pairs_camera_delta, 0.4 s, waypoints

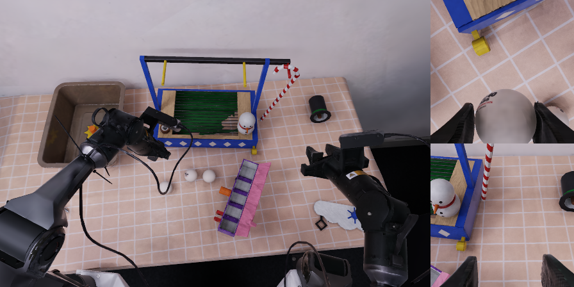R 245 17 654, -14 -42 90, 99 -11 10, 39. L -180 19 786, 4 25 97, 90 40 -14, 39. Camera 856, 2 -43 -90

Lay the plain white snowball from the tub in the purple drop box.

R: position x=+0 y=+0 z=+0 grip=+1 | L: position x=+98 y=+55 z=-29 rotation rx=-0.2 ry=+15.3 rz=+24.8 grip=-5
